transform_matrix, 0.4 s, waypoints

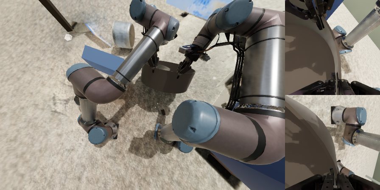R 413 -214 362, -63 42 -65, -71 2 70, 4. L 451 -72 351, -80 -15 -58, -57 50 65, 4. Camera 152 -31 837, 25 5 -97, 6 -100 -4
right matrix: -0.310 -0.710 -0.633 0.413 -0.908 0.023 0.419 -0.214 -0.283 0.704 -0.651 0.362; gripper: 0.004
left matrix: -0.193 -0.569 -0.799 0.451 -0.854 0.499 -0.150 -0.072 0.484 0.653 -0.582 0.351; gripper: 0.004

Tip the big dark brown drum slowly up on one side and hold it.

right matrix: -0.310 -0.709 -0.633 0.413 -0.908 0.022 0.418 -0.214 -0.283 0.705 -0.651 0.363; gripper: 0.000
left matrix: -0.173 -0.579 -0.797 0.447 -0.852 0.494 -0.174 -0.071 0.494 0.649 -0.579 0.347; gripper: 0.000
